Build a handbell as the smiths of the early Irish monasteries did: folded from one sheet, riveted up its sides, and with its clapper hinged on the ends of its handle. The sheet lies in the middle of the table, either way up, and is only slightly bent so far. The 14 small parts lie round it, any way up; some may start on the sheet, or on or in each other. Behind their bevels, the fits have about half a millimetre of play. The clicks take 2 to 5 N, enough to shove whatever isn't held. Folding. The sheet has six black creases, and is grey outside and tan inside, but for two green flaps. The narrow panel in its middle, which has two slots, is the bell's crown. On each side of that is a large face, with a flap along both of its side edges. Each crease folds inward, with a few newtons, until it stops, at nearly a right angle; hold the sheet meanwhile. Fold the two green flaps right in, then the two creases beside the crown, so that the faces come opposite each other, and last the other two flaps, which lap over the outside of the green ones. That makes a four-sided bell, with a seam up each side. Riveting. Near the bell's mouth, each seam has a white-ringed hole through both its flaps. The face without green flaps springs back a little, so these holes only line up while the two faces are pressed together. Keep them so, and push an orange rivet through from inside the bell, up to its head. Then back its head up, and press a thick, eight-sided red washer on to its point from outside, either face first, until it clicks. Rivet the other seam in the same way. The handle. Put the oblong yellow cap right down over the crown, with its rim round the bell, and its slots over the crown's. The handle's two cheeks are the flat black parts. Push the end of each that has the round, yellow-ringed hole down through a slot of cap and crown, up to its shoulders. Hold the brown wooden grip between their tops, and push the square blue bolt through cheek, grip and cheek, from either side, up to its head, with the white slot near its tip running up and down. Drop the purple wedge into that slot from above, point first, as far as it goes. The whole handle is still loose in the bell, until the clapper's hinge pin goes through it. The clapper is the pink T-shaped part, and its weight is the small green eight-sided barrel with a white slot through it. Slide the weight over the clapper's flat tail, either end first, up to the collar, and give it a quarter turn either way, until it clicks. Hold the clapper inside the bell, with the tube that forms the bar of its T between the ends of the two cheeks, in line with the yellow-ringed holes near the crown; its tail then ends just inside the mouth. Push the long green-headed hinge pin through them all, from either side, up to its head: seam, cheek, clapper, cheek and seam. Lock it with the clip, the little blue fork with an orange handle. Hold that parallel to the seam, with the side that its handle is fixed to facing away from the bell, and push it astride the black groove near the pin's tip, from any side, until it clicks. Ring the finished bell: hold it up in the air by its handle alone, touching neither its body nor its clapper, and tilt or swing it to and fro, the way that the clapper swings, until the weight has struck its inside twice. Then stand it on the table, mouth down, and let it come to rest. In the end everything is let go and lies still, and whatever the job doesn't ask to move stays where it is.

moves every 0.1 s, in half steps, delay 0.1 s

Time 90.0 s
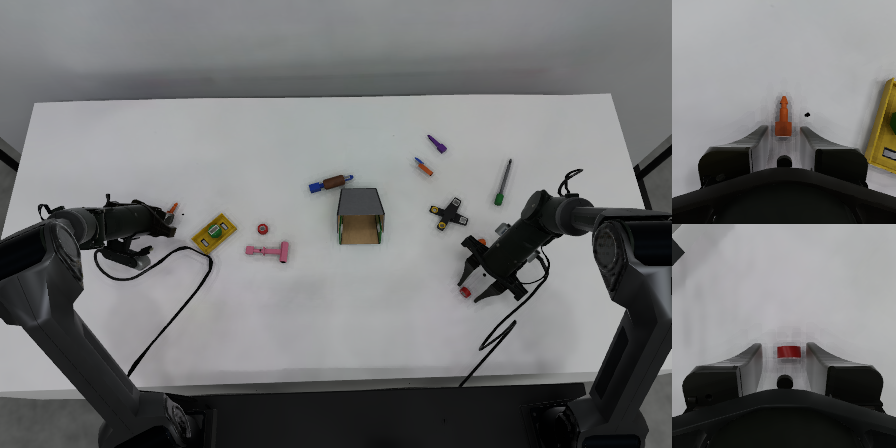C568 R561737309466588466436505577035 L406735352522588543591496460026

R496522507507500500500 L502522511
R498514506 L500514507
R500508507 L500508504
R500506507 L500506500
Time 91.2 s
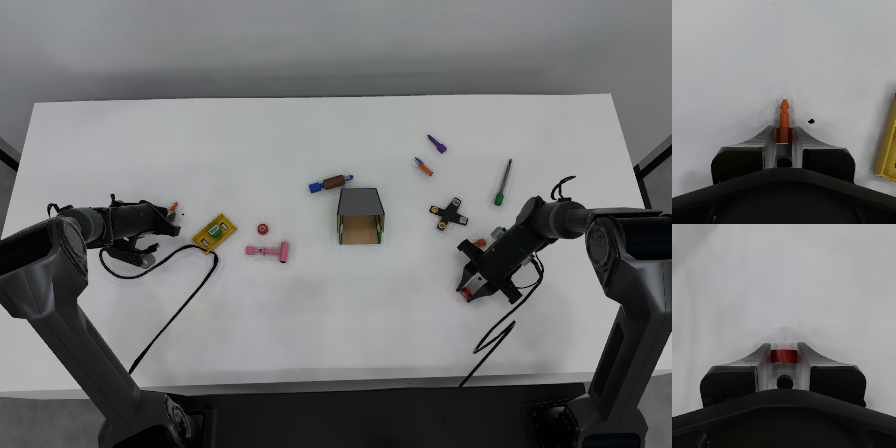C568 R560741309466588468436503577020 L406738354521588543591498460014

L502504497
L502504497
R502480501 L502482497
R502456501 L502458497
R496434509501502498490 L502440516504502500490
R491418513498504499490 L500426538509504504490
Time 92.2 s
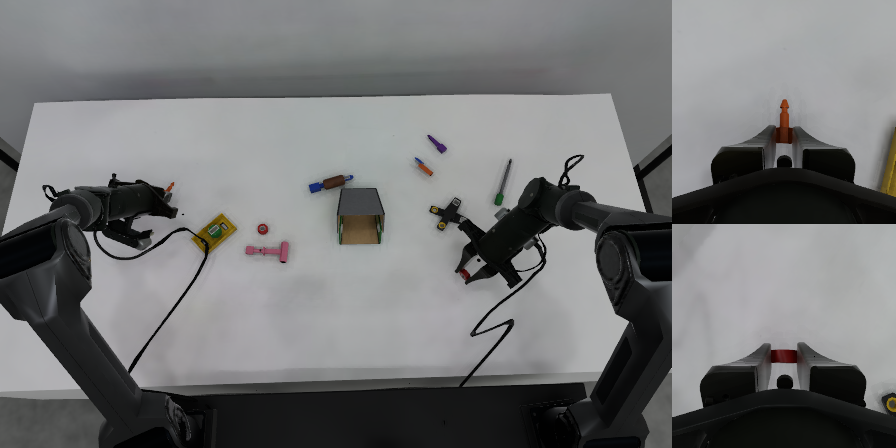C568 R557729317466590474442501582020 L406728363519586548590505457014

R449452560499520497490 L509446582525510506490
R448456555498522499490 L510446580523510505490
R446458551498522499490 L512448570520508506490
R443458549497522501490 L512450560518506505490
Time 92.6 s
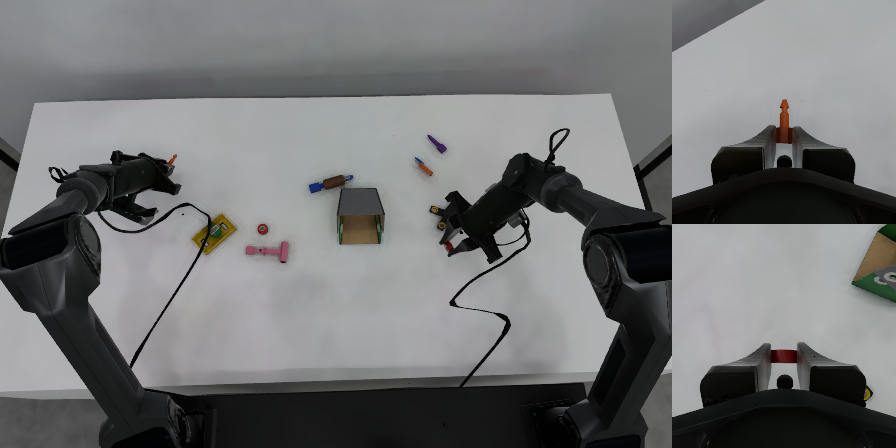C568 R549723329465592482453500588020 L408722376518580557587514453014

R439458547498522503490 L510454551517506504490
R434456543497522505490 L503464535512504503490
R431454541497522505490 L499472521509502501490
R430452538497522505490 L496478509
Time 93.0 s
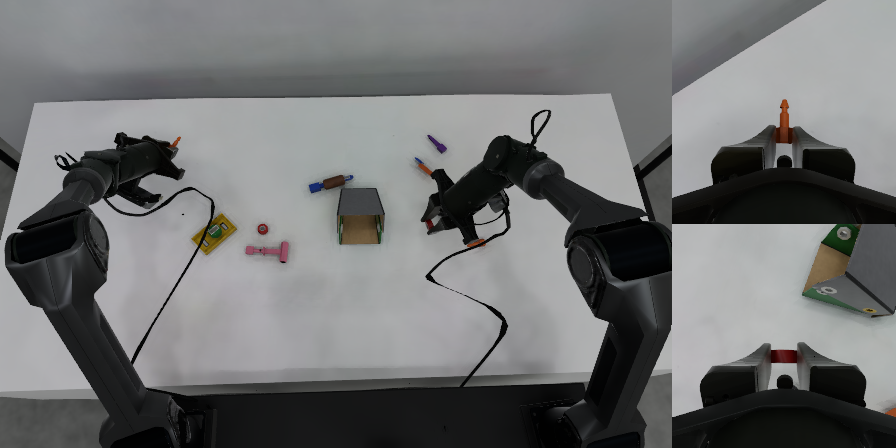C568 R540718338463592488464497593020 L410718383518577562585519452014

R429450533496520507490 L496482507
R428450530495520508490 L496480507
R428452527495520508490 L496480507
R426460523494520510490 L495482504
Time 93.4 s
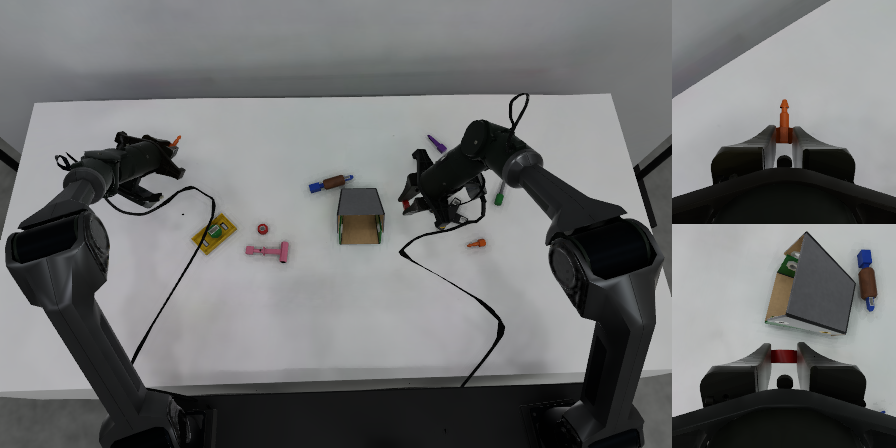C568 R527711346458591495478495597020 L410718383518576562585519452014

R430470517494518510490 L495484504
R438476512494516510490 L496486502
R449480510495514508490 L499490502
R466482509497508505490 L500494500
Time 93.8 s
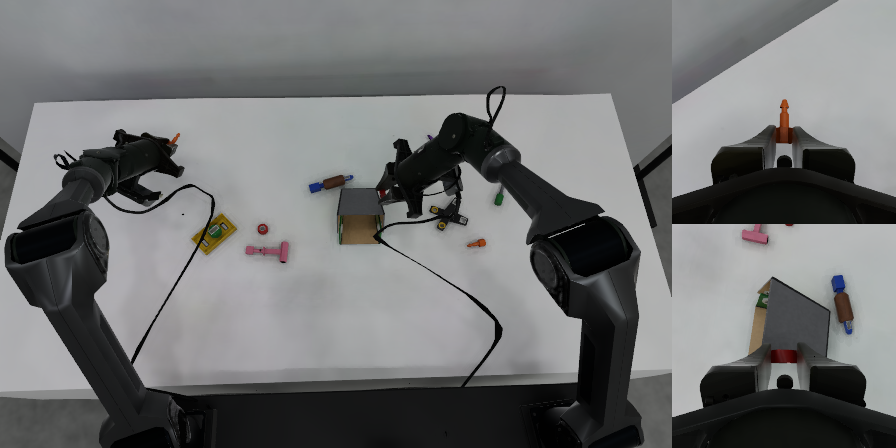C568 R517709349454589496487498599020 L410716384518575563585520452014

R481494504498504503490
R489502502
R493508500
R494508498
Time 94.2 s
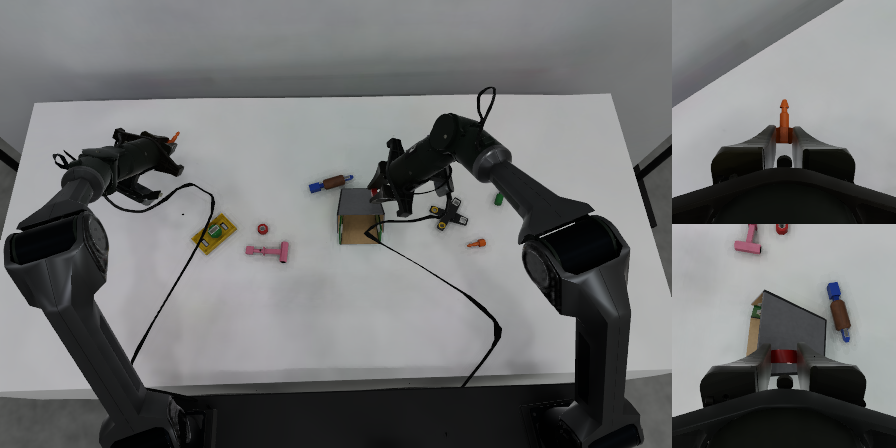C568 R515710350453588497489498599020 L410716384518575563585520452014

R495508497
R496510495
R494510494
R494508494
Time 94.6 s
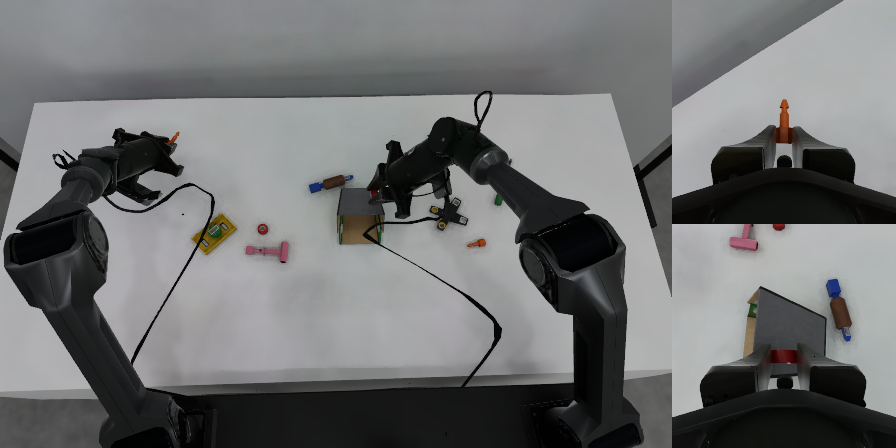C568 R514714350453588497490498599020 L410716384518575563585520452014

R495500492
R497494493
R496492495
R496490495
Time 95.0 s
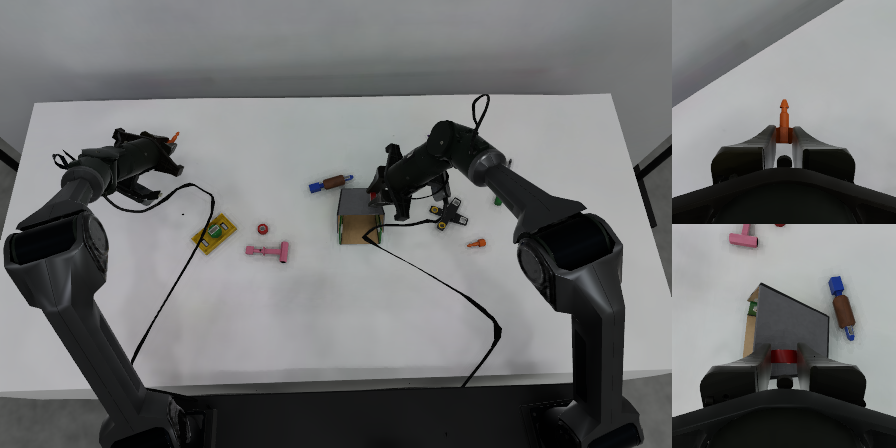C568 R514715350453588497490498599020 L410716384518575563585520452014

R496490495
R496490495
R497492498
R498492499
R498492499
R500494500
R500494500
R500494500
R500496500
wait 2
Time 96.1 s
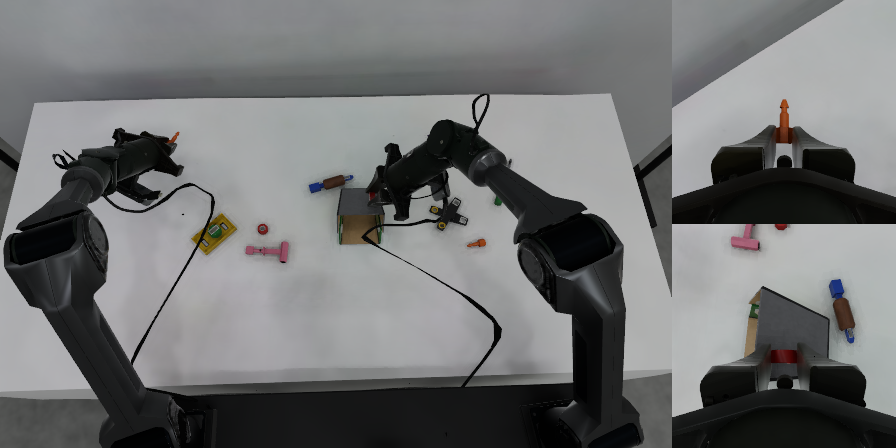C568 R514714349453588497490498599020 L410716384518575563585520452014

hold
R502480501500502500490 L504468500
R504460500 L509436501500502500490
R504480500 L533430493502504504490
R506508502500504500490 L554438487503506509490
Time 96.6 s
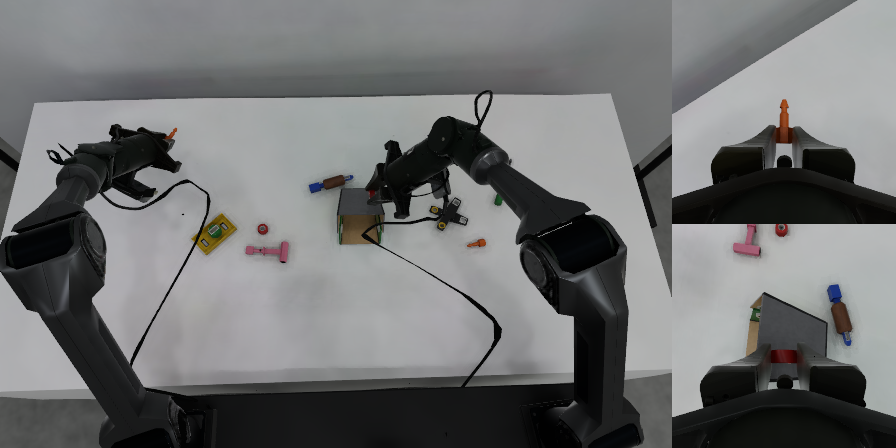C568 R513711349452588497489497599020 L411710384518575564585520452014

R506536502 L573450483503508509490
R505546496 L581470474502508511490
R503548492 L577482469503508514490
R502548489 L573488464504508517490
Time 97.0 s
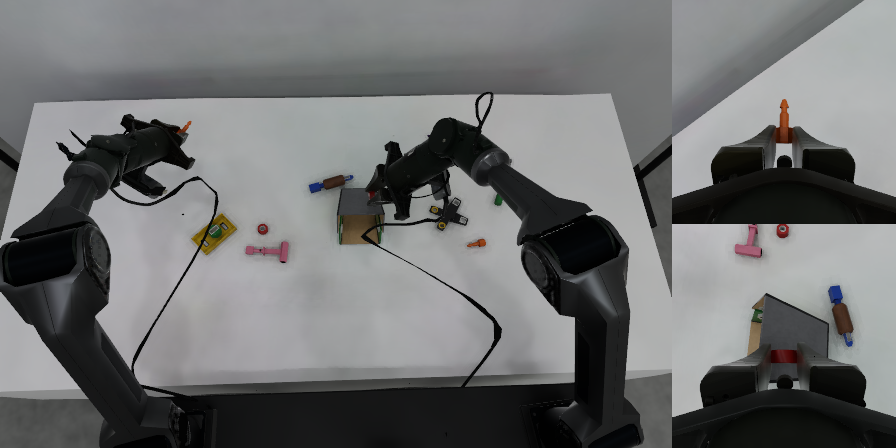C568 R513712348452587497490498599020 L423701380519574564581524447014

R503538492 L551492476504504512490
R502538494 L547494471504504512490
R502538494 L549496460503504514490
R502542494 L559498450503506518490
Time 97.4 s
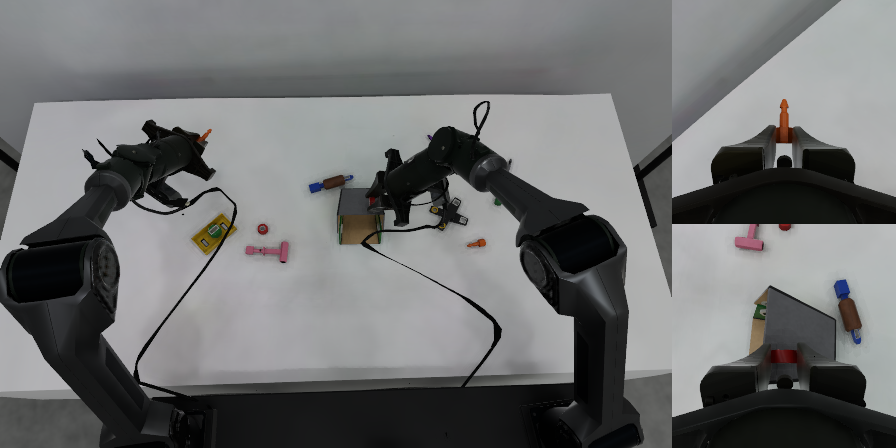C568 R514716347452587497490498599020 L433699374517575564577530444014

R503536495 L544500464501506513490
R504542491497500498490 L539504461502506516490
R506546487493498496490 L537506450501506517490
R508552484493498496490 L544510435500506522490
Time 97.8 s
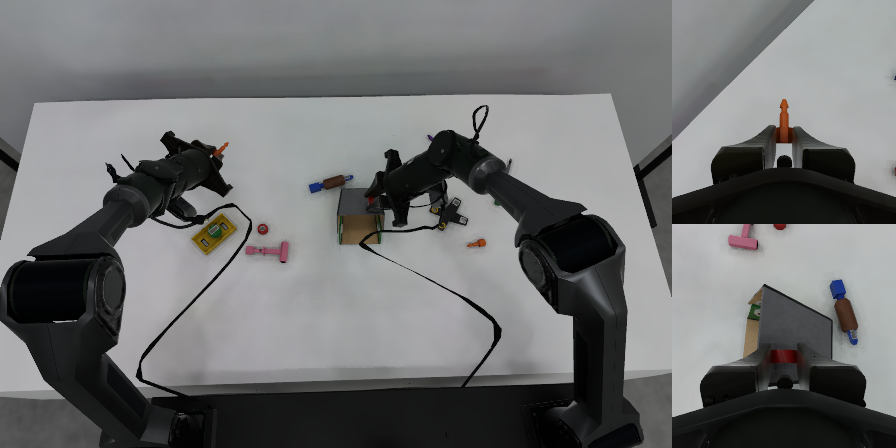C568 R513717349450587500491495599020 L442699365514576564572536441014

R509550482492500495490 L533508452501504517490
R513554480491500492490 L529512452500506519490
R516560475488498490490 L526518445499506523490
R518564471488498490490 L532524432499508528490
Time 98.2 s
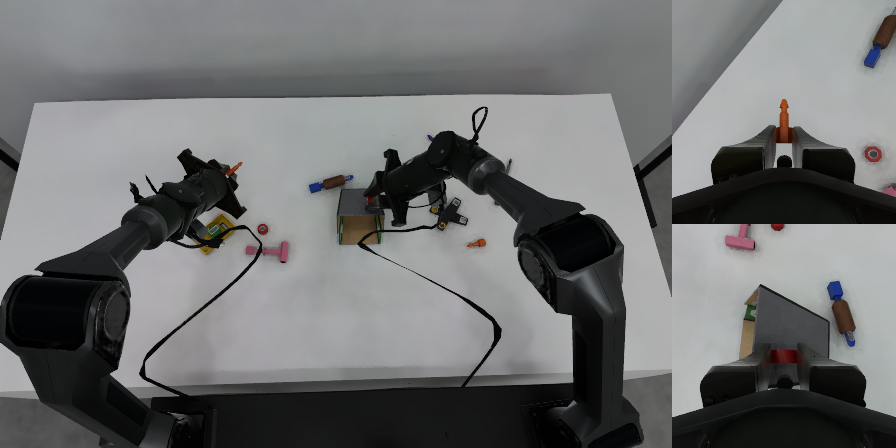C568 R513718349450586501491493599020 L448700357511577563566541438014

R518562471488498490490 L524518449499506523490
R517562470488498490490 L520520451500508526490
R518560469485498490490 L521526445502510530490
R518560469485498490490 L520528444501512532490
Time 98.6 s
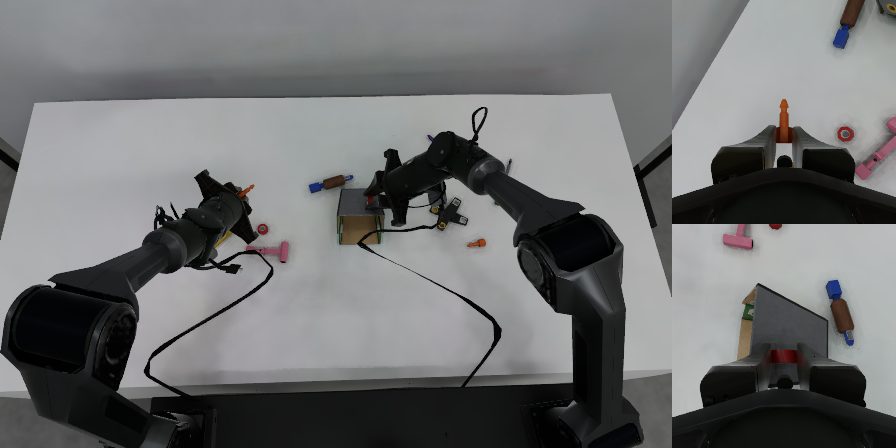C568 R513718350450587502491493599020 L453704347504579561557548434014

R516560468485498490490 L529530447506516535490
R516560468485498490490 L537530453511520538490
R517552470487498491490 L556528465518526535490
R512538477491498492490 L568530475521528530490
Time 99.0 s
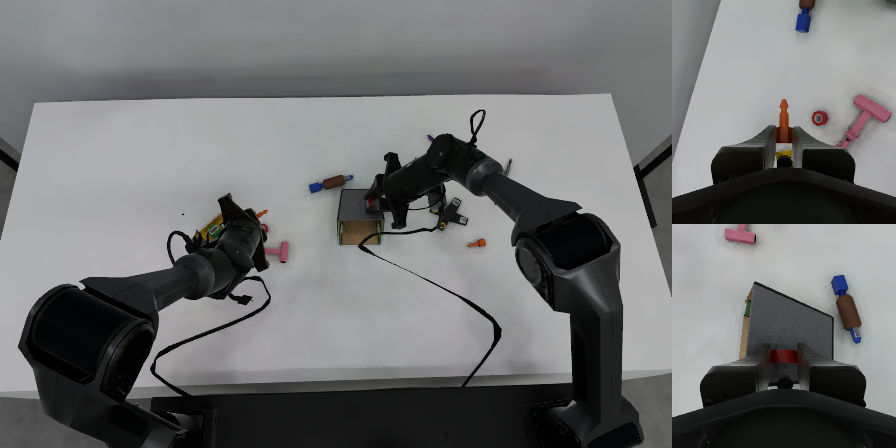C568 R513721348451587499491496600020 L461710336496577564538561430014

R509532482493498493490 L553520489518522521490
R510528485494498494490 L555516495519522512490
R509524487494498494490 L566516497521524509490
R509522487496498495490 L577518495522526507490
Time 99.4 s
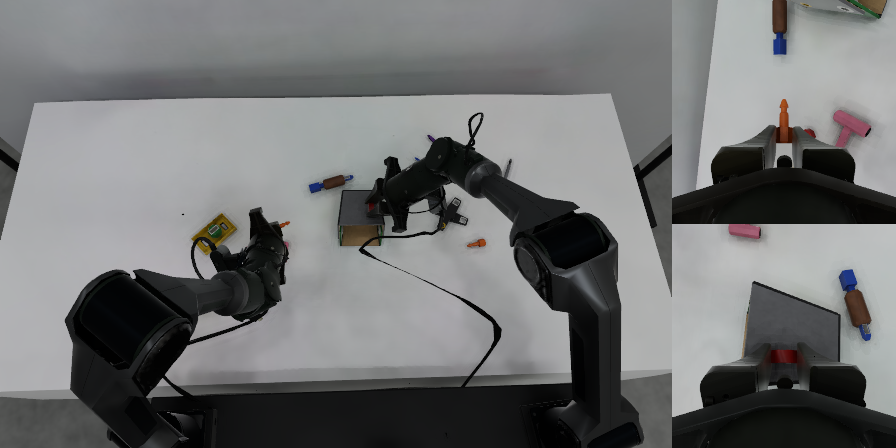C568 R513722347451587498491497600020 L470713334498571570525569432014

R509522487496498495490 L583518489521526501490
R509522487496498495490 L584516487520528499490
R509520489496498495490 L589514488519528496490
R508520491496498495490 L592514483519530493490
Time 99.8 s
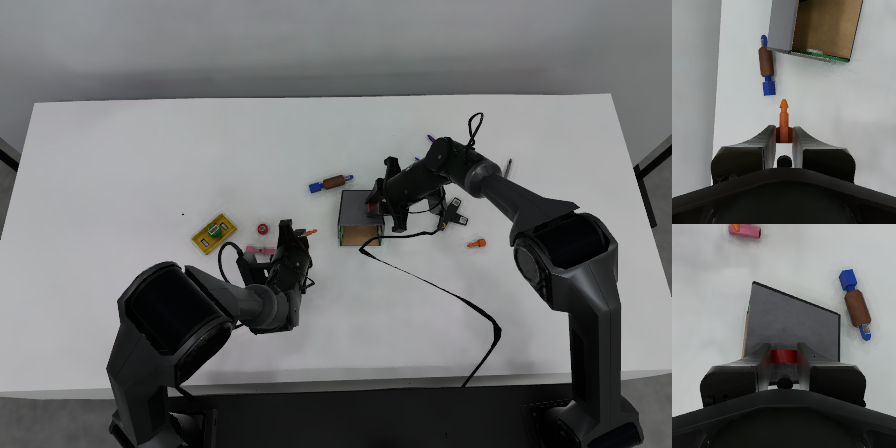C568 R513722347452587498491497600020 L483716331508565576515575435014

R508520488496498495490 L594514480518530490490
R509520487496498495490 L597512479518532487490
R509522487496498495490 L570504488514522490490
R508520488496498495490 L568510494510522488490
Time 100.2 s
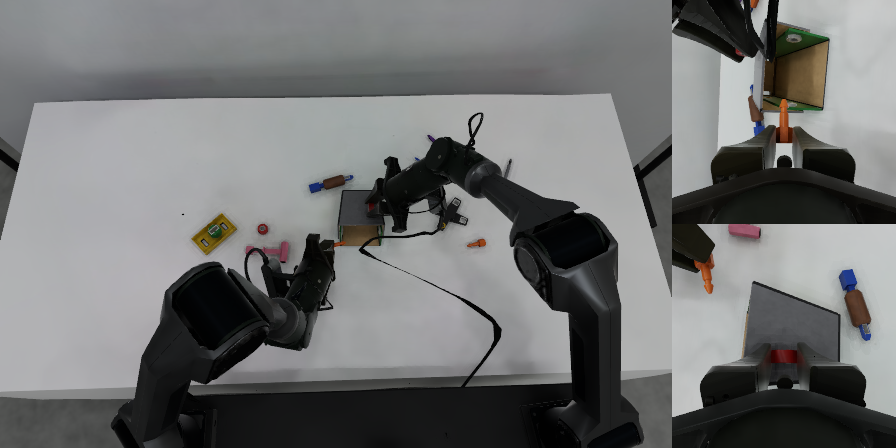C568 R513722347452587498491497600020 L496720327523559578508578438014

R508520491496498495490 L570516498509522487490
R509520489496498495490 L571520496509524487490
R509522487496498495490 L565516494509522489490
R509522487496498495490 L545512508508516491490
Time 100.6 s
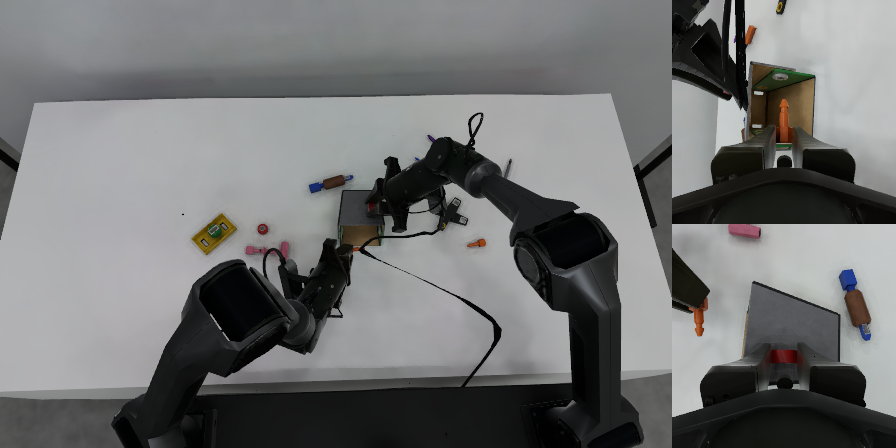C568 R513722347452587498491497600020 L506723326535555576505579440014

R508520488496498495490 L527508517506510494490
R508520491496498495490 L515506524505506496490
R508520488496498495490 L508506524505502496490
R509522487496498495490 L508508522
